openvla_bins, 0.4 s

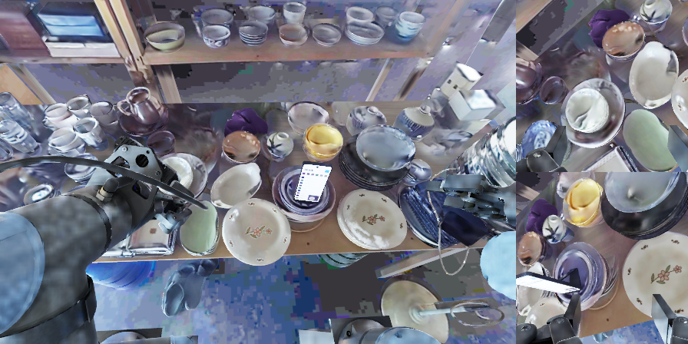R 376 46 505, -38 -4 92, 80 49 35, 64. L -176 24 458, 5 -17 98, 79 61 6, 87. Camera 751, 3 -53 -85

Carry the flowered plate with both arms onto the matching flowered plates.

150 179 147 127 96 182 82 214 166 144 149 133 197 190
